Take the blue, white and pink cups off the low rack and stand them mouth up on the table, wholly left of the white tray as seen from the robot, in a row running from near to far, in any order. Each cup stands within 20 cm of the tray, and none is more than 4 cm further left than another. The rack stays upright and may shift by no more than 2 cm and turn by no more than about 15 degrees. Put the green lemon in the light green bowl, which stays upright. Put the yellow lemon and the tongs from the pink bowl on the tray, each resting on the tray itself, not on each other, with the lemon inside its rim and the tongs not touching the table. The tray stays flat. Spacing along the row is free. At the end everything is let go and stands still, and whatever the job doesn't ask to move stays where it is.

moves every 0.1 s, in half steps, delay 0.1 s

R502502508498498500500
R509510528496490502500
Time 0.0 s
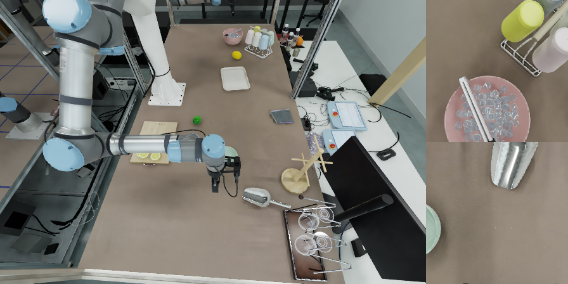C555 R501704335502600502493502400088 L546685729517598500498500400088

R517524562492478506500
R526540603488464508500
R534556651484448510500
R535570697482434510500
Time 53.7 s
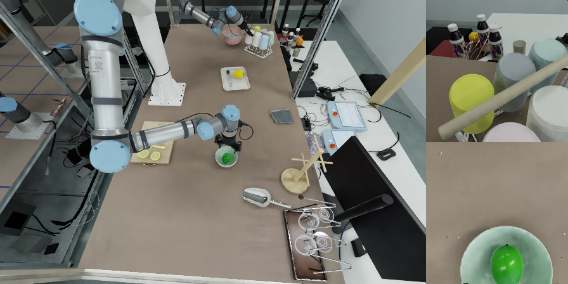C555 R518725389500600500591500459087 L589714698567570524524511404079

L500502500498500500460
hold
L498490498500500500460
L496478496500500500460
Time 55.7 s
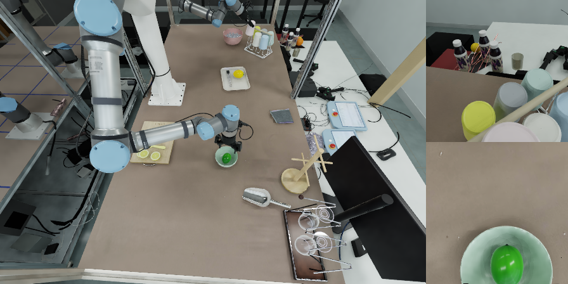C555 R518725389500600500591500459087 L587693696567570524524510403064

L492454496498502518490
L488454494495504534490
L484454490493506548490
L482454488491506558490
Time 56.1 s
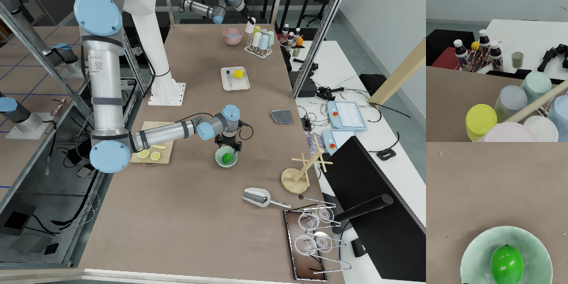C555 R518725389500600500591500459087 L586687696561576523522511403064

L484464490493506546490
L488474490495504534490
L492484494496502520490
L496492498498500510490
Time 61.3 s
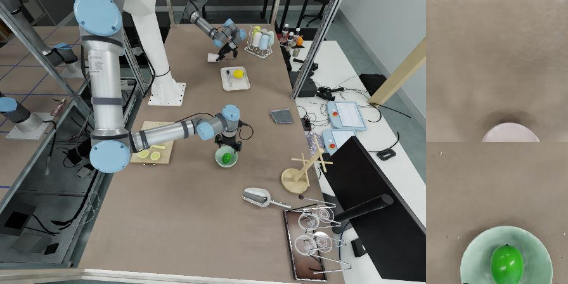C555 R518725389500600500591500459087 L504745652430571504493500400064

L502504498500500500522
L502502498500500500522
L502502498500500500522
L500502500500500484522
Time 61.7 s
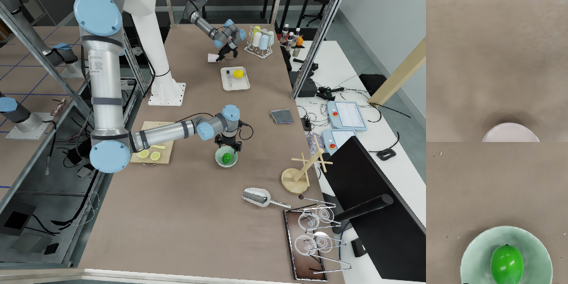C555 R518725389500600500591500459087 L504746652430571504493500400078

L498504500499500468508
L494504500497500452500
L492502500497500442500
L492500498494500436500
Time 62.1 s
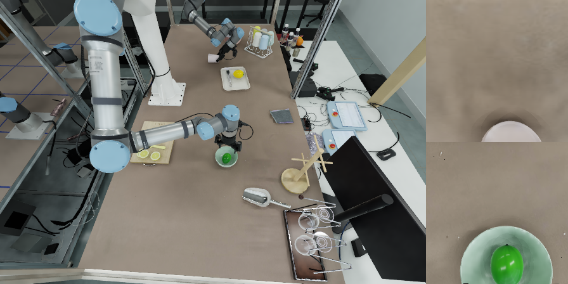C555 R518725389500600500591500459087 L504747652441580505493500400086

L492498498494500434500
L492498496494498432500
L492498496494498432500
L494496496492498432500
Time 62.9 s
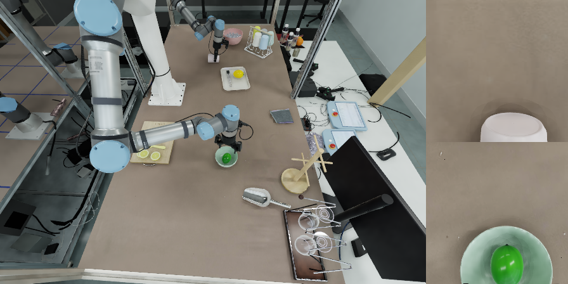C555 R518725389500600500591500459087 L502748653493600501493501400086

L494492496494500432500
L494492496494500434500
L494492496492498436500
L496492496495498448500
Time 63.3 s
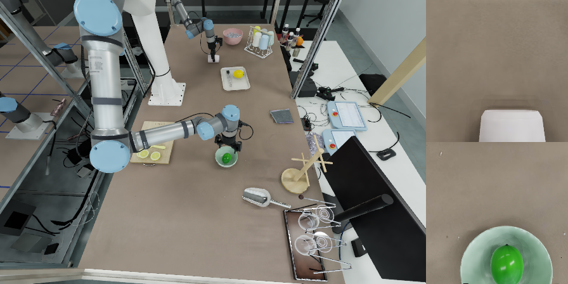C555 R518725389500600500591500459087 L501748652520598499493501400086

L498492498495498464500
L500494498497500478500
L502494500498500490460
L502496500498500494460
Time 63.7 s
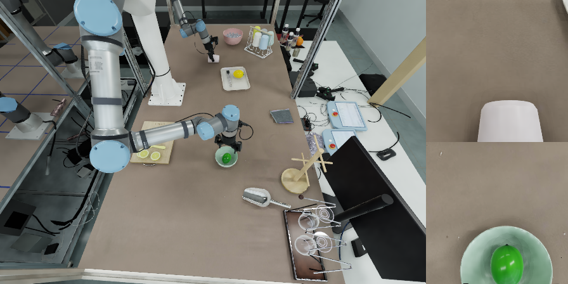C555 R518725389500600500591500459087 L500747652534594498493500400086

L502498500500500498460
hold
L502488500500500500460
L500476500500500500460
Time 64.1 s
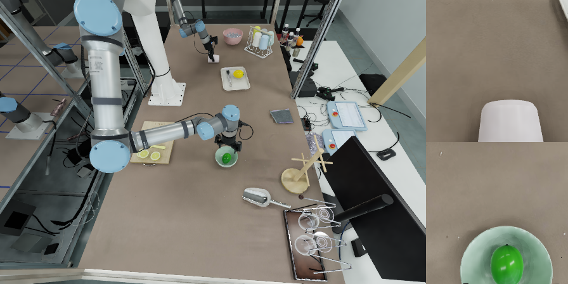C555 R518725389500600500591500459087 L500747652535594497493500400069

L500476500500500500460
L502478502500500500460
L502486502
L504492502
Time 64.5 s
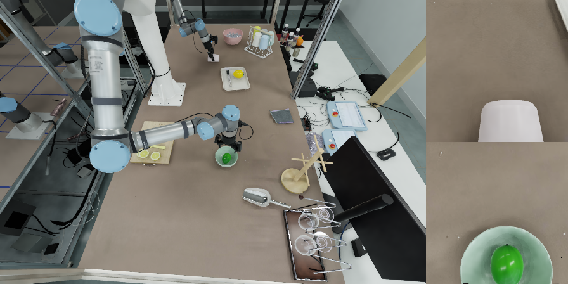C555 R518725389500600500591500459087 L500744652535594497493500400069

L504494502
L504496502
L502496502
L502498502
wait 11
L498496500500500514490
L496490500503500530490
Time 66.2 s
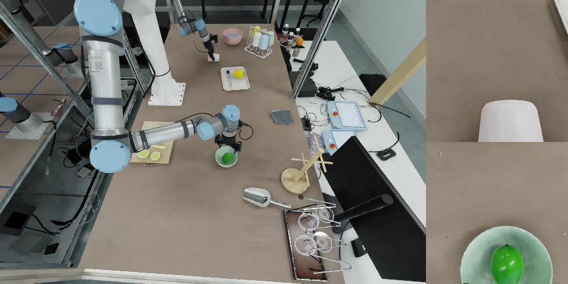C555 R518725389500600500591500459087 L501744652535594497493500400069

L494486498503500546490
L492482496503500556490
L492480496503500560490
L492480496503500562490
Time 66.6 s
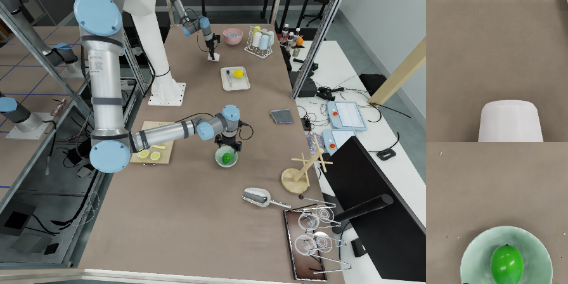C555 R518725389500600500591500459087 L500742652516599499493501400069

L492482498504500564490
L492484498504498564490
L492484498502498564490
L492484498502498564490
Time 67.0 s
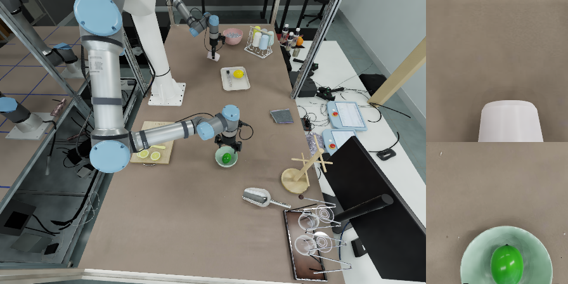C555 R518725389500600500591500459087 L499740653490599502493501400069

L492484496502498564490
L494484496504498566490
L494486496504498566490
L494486496504498566490
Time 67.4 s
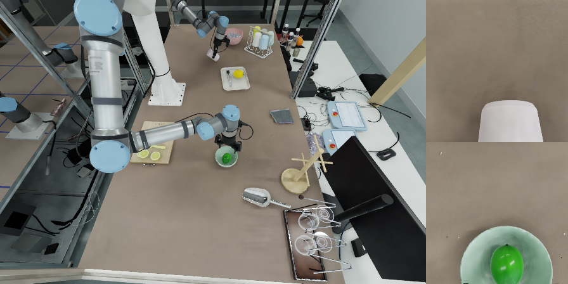C555 R518725389500600500591500459087 L498739653463593503493501400069

L494488494502498564490
L494490494502498564490
L496492494502498564490
L496494494504498564490
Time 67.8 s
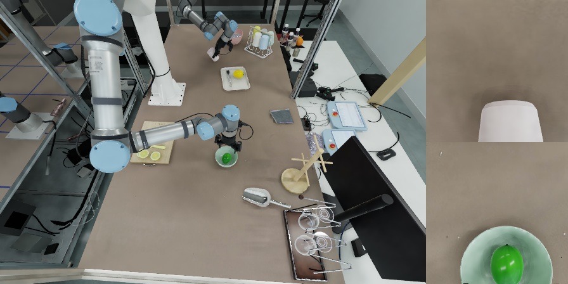C555 R518725389500600500591500459087 L497738653442581505493501400069

L496498494504498564490
L496498494504498564490
L496500494504498564490
L496502494504498564490
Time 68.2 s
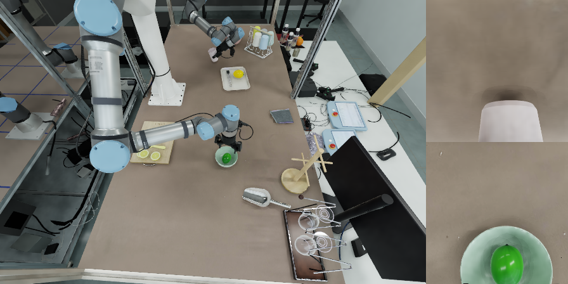C555 R518725389500600500591500459087 L496738653420560506493501400069

L496504494503498548490
L496506494501500534490
L496506494500500520490
L498506494500500510490
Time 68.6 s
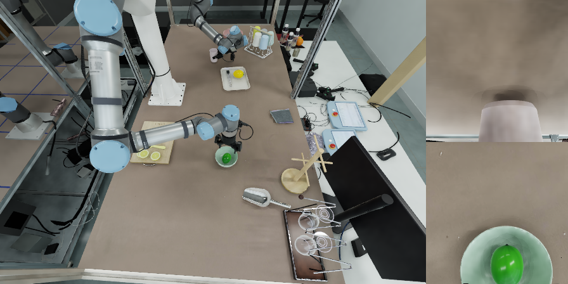C555 R518725389500600500591500459087 L496739653410544506493500400069

L498506496
L498504496
L498504498500500502519
L498502498500500500519
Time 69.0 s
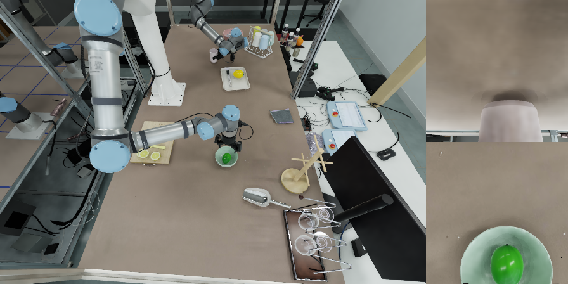C555 R518725389500600500591500459087 L496739653410542506493500400069

L498502498500500500519
L498502498500500500519
L500490496500500500519
L502480496500500500507
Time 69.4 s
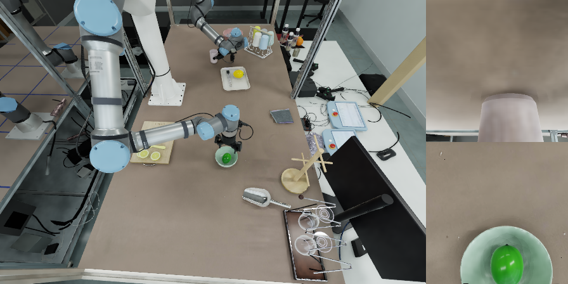C555 R518725389500600500591500459087 L496739653410542506493500400085

L504468498
L508460498
L510456500500500484500
L510456500497500466500
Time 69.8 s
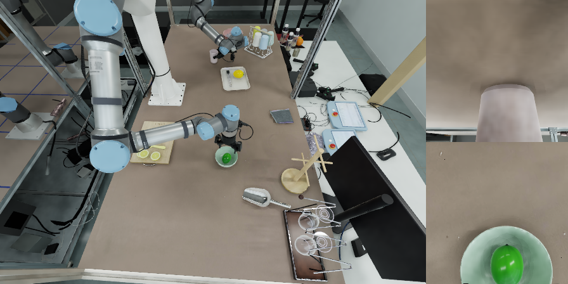C555 R518725389500600500591500459087 L496735652410543506493500400088

L512456500497500452500
L512456498495500440500
L512454496494500434500
L512454494494498432500
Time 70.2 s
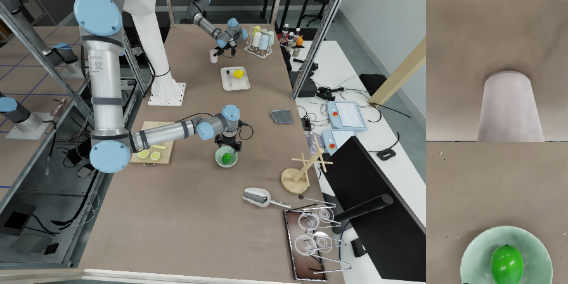C555 R518725389500600500591500459087 L498730653420560506493500400088

L512452494494498432500
L512450494494498430500
L514450496496496430500
L516450498496494430500
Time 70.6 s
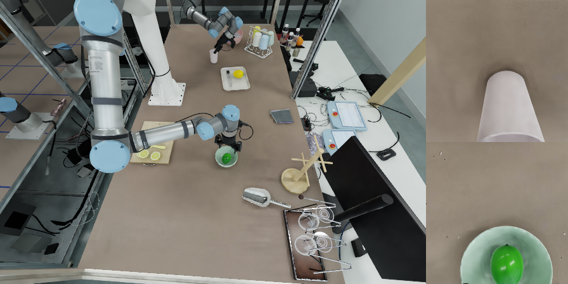C555 R518725389500600500591500459087 L499725653441580505493501400088

L518450498498490430500
L520452498498488430500
L516462496499490448500
L510474496499494464500
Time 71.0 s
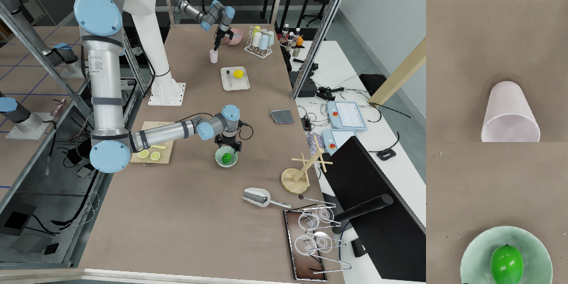C555 R518725389500600500591500459087 L502720653466594503497502400088

L506484496500496480500
L502492496500498490500
L500498496
hold
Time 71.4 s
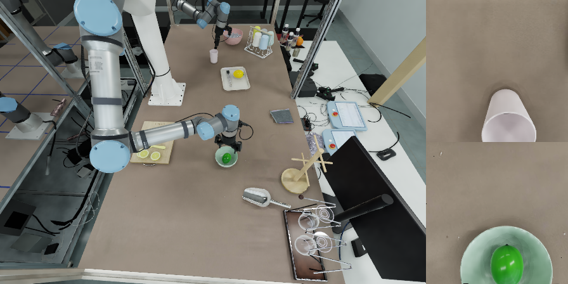C555 R518725389500600500591500459087 L502718653474597502499502400088

hold
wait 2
L510502500500500498500
L538508509500500490500
L581514520502500480500
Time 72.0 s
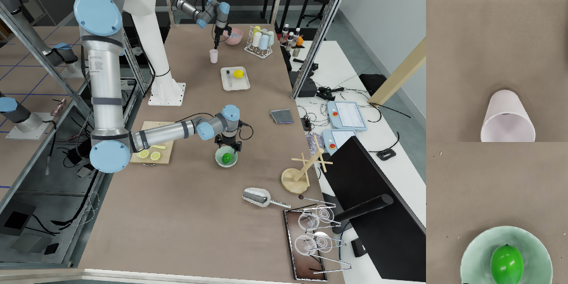C555 R518725389500600500591500459087 L503718653475597502499502400088

L633520535503498466500
L685518550503496452500
L732512564505494438500
L766500578502492426500
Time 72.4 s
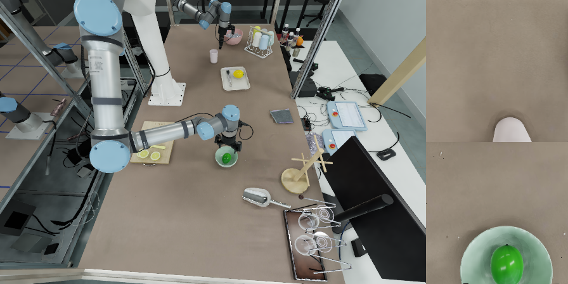C555 R518725389500600500591500459087 L516720656487599503499503400088

L714494565503492440500
L728478575502490436500
L736460582500488432500
L752440596500486424500
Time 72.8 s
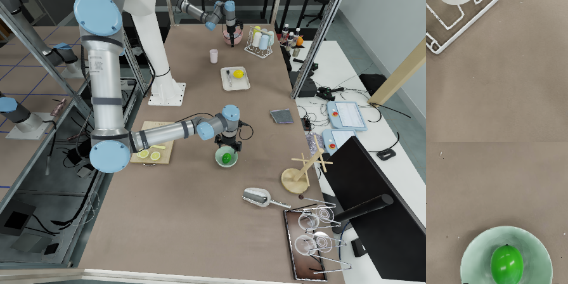C555 R518725389500600500591500459087 L548720665518598504504504400088

L700446577499488440500
L696432583499486438500
L682424584497486440500
L672416586497486440500
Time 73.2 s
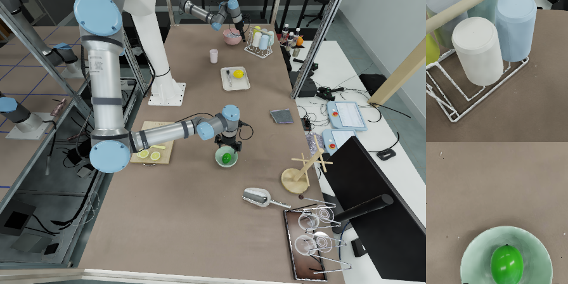C555 R518725389500600500591500459087 L574713675544590505510501401088

L650418580497488446500
L614432563497490458500
L575452544497494472500
L545470527498496484500
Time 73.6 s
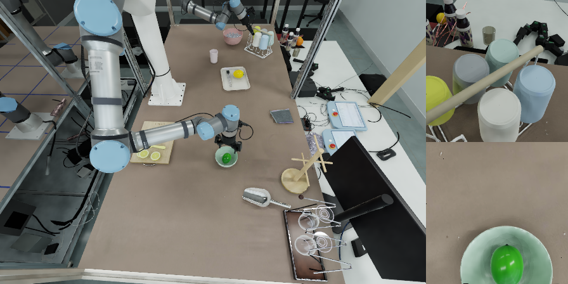C555 R518725389500600500591500459087 L589705683560580506514497401088

L524484515500498492500
L512492510
L506496506
L504498506
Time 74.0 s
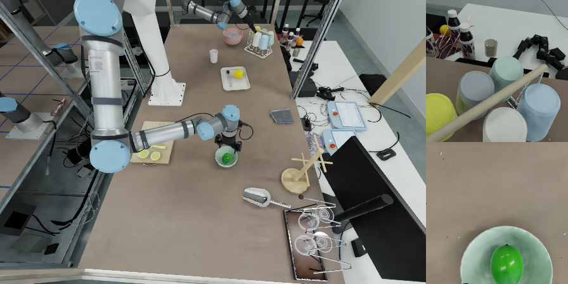C555 R518725389500600500591500459087 L593702685564577507515496401088

L504498504
L502498504
L502498504
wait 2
L508508502500500500488
L514518504498500500488
L522526501498500500488
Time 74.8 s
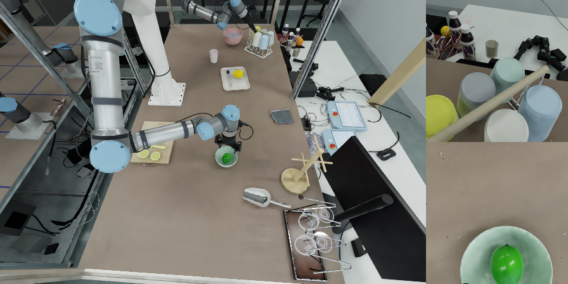C555 R518725389500600500591500459087 L594702686564577507515496401088

L524532501
L526536501498500500493
L526540499
L526540499
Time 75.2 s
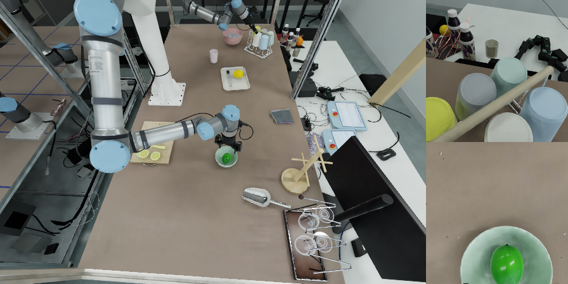C555 R518725389500600500591500459087 L597706687564577506515495401076

L528540499
L528540499
L528540499
L524534499
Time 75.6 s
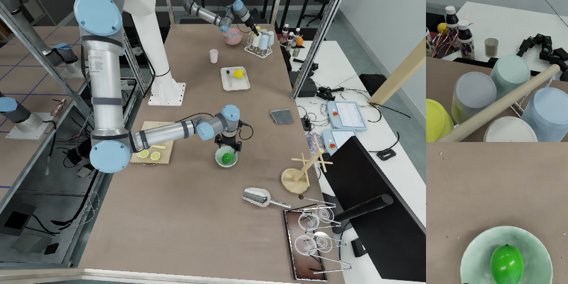C555 R518725389500600500591500459087 L600710687564576506515495401076

L520530500
L514522498
L510516498
L506510498
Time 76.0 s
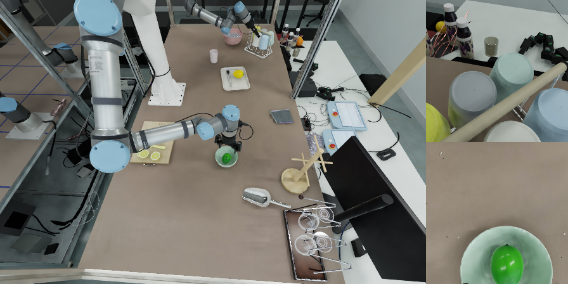C555 R518725389500600500591500459087 L603713687564576506515495401075

L504508498
L502506498
L502504496
L500504496500500500460
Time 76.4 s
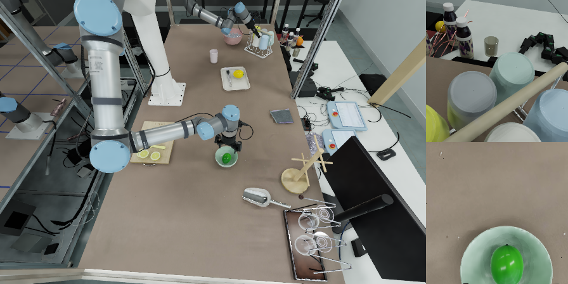C555 R518725389500600500591500459087 L603714687564576506515495401075

L500504496500500500460
L500504496500500500460
L500504498
L498492496500500500460
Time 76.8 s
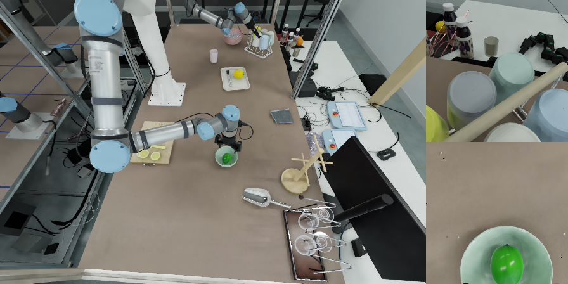C555 R518725389500600500591500459087 L603714687564576506515495401064

L496480494500500500460
L494468492500500500460
L494458492500500500460
L494454494
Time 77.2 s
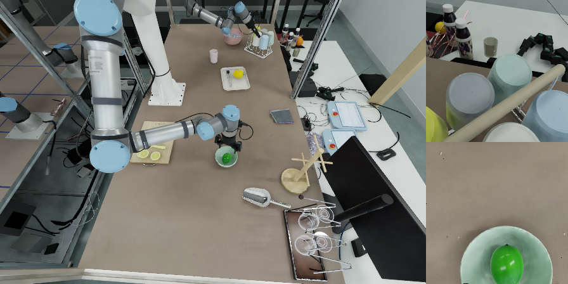C555 R518725389500600500591500459087 L603712686564576506515495401064

L494452494
L494452496
L494452496
L494450496
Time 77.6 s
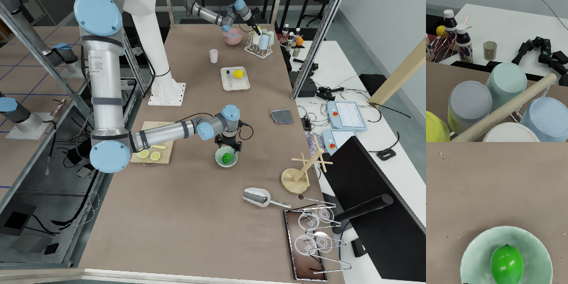C555 R518725389500600500591500459087 L602706686564576506515495401064

L496450496
L496450496
L496450496
L496452496
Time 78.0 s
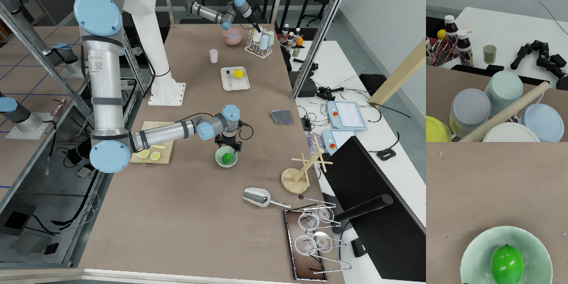C555 R518725389500600500591500459087 L602700685564576506515495401064

L496452496
L496450498
L496450498
L496450498
